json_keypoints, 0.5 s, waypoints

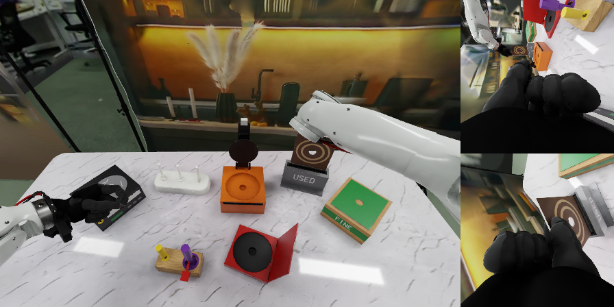R 598 -323 230, -10 -24 -97, -94 34 1, 2, tips 10 -140 185, 11 -162 187, 10 -130 121, 20 -128 110, 29 -125 98. L 392 262 227, -14 -98 16, 70 -21 -68, 0, tips -23 156 175, -29 170 178, -16 137 116, -2 136 108, 9 134 100. Camera 74 -30 702, 71 1 -71, -1 -100 -2
{"right": {"points": [609.2, -294.2, 345.6, 608.0, -326.5, 229.6, 587.5, -319.1, 229.8], "thumb": [10.1, -140.5, 184.7], "index": [10.7, -162.5, 186.6], "middle": [10.1, -129.8, 121.1], "ring": [20.1, -127.7, 110.4], "little": [28.9, -125.3, 98.1]}, "left": {"points": [408.3, 378.8, 207.5, 398.6, 259.4, 219.9, 384.5, 263.7, 233.5], "thumb": [-22.6, 155.6, 174.7], "index": [-28.7, 170.0, 177.7], "middle": [-16.1, 136.5, 116.3], "ring": [-2.0, 136.3, 108.1], "little": [9.4, 134.0, 100.3]}}

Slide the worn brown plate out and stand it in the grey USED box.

{"right": {"points": [607.7, -293.8, 312.1, 607.1, -325.8, 196.0, 588.2, -319.1, 196.0], "thumb": [9.8, -140.7, 184.7], "index": [10.5, -162.9, 186.9]}, "left": {"points": [408.3, 378.7, 207.8, 398.5, 259.3, 220.1, 384.5, 263.6, 233.7], "thumb": [-22.9, 156.0, 174.5], "index": [-28.9, 170.3, 177.9]}}
